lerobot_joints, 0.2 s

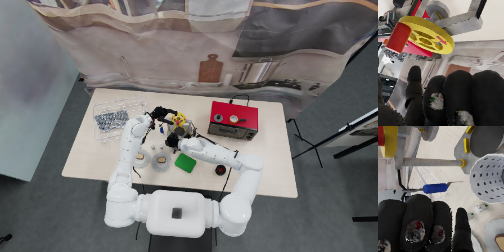R joints -28 -60 -2 -98 -102 -18 7, 459 73 152, 49 -14 -86, -25 -97 1, 84, tips -51 -97 195, -47 -220 195, -4 -127 90, 6 -125 86, 10 -126 69. L joints 66 -68 -80 -90 33 -20 -36, 530 89 282, -21 -79 -57, 97 -25 0, 43, tips -36 131 191, -28 181 186, -11 134 94, -1 132 79, 10 126 67. Camera -47 -36 1305, 46 2 -89, 7 -100 1
{"right_j1.pos": -27.9, "right_j2.pos": -60.2, "right_j3.pos": -1.6, "right_j4.pos": -98.2, "right_j5.pos": -102.2, "right_j6.pos": -18.0, "right_j7.pos": 7.0, "right_grip.pos": 95, "right_thumb_x.pos": -51.5, "right_thumb_y.pos": -97.1, "right_thumb_z.pos": 195.0, "right_index_x.pos": -47.4, "right_index_y.pos": -220.4, "right_index_z.pos": 195.4, "right_middle_x.pos": -3.9, "right_middle_y.pos": -127.0, "right_middle_z.pos": 90.1, "right_ring_x.pos": 6.4, "right_ring_y.pos": -125.3, "right_ring_z.pos": 85.7, "right_little_x.pos": 10.3, "right_little_y.pos": -126.5, "right_little_z.pos": 69.2, "left_j1.pos": 65.8, "left_j2.pos": -67.9, "left_j3.pos": -80.2, "left_j4.pos": -90.2, "left_j5.pos": 32.7, "left_j6.pos": -20.3, "left_j7.pos": -36.4, "left_grip.pos": 48, "left_thumb_x.pos": -36.0, "left_thumb_y.pos": 131.2, "left_thumb_z.pos": 191.5, "left_index_x.pos": -28.5, "left_index_y.pos": 181.4, "left_index_z.pos": 186.1, "left_middle_x.pos": -11.0, "left_middle_y.pos": 134.0, "left_middle_z.pos": 94.5, "left_ring_x.pos": -1.4, "left_ring_y.pos": 131.9, "left_ring_z.pos": 79.5, "left_little_x.pos": 9.9, "left_little_y.pos": 125.7, "left_little_z.pos": 67.1}

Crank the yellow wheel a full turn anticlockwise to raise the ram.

{"right_j1.pos": -27.9, "right_j2.pos": -60.2, "right_j3.pos": -1.6, "right_j4.pos": -98.2, "right_j5.pos": -102.2, "right_j6.pos": -17.9, "right_j7.pos": 7.0, "right_grip.pos": 97, "right_thumb_x.pos": -51.4, "right_thumb_y.pos": -97.1, "right_thumb_z.pos": 195.0, "right_index_x.pos": -47.3, "right_index_y.pos": -220.4, "right_index_z.pos": 195.4, "right_middle_x.pos": -3.9, "right_middle_y.pos": -127.0, "right_middle_z.pos": 90.1, "right_ring_x.pos": 6.3, "right_ring_y.pos": -125.3, "right_ring_z.pos": 85.7, "right_little_x.pos": 10.4, "right_little_y.pos": -126.5, "right_little_z.pos": 69.2, "left_j1.pos": 66.8, "left_j2.pos": -69.2, "left_j3.pos": -79.0, "left_j4.pos": -90.6, "left_j5.pos": 34.3, "left_j6.pos": -19.8, "left_j7.pos": -35.0, "left_grip.pos": 46, "left_thumb_x.pos": -36.1, "left_thumb_y.pos": 130.8, "left_thumb_z.pos": 191.6, "left_index_x.pos": -28.6, "left_index_y.pos": 181.6, "left_index_z.pos": 186.1, "left_middle_x.pos": -11.0, "left_middle_y.pos": 134.0, "left_middle_z.pos": 94.5, "left_ring_x.pos": -1.5, "left_ring_y.pos": 131.9, "left_ring_z.pos": 79.4, "left_little_x.pos": 9.9, "left_little_y.pos": 125.7, "left_little_z.pos": 67.1}
